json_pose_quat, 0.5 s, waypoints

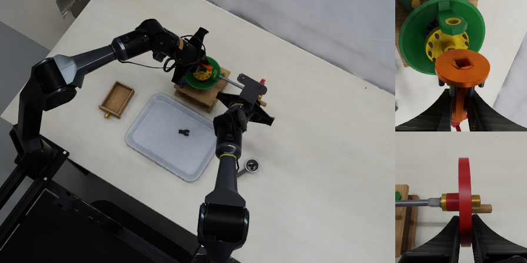R 434 -154 178, 64 2 -76, 4 -100 1, 10. L 447 14 201, 35 -41 -84, 93 3 37, 15. Camera -31 -272 1307, 26 17 -95, 54 -84 0
{"right": {"position": [0.434, -0.154, 0.178], "rotation": [0.005, -0.939, -0.021, -0.343], "gripper": 0.010}, "left": {"position": [0.447, 0.014, 0.201], "rotation": [0.280, 0.698, 0.659, -0.016], "gripper": 0.015}}

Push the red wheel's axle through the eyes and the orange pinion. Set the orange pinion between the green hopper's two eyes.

{"right": {"gripper": 0.000}, "left": {"position": [0.461, 0.012, 0.192], "rotation": [0.291, 0.676, 0.677, -0.019], "gripper": 0.000}}
